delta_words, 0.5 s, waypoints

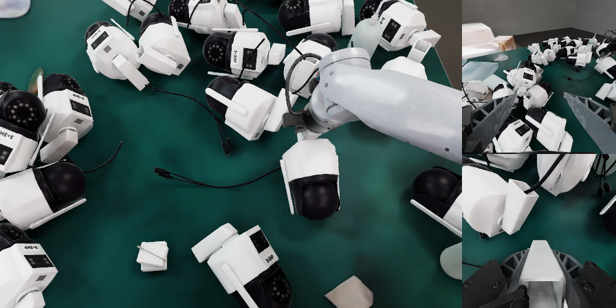R 170 707 408, -3 97 24, 99 0 11, 31. L -454 504 120, 23 55 80, 96 3 -29, 82. Camera 816, 0 90 44, 100 0 0

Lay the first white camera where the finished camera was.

R down 8 away 4 tipaway 0 close 31 L open 1
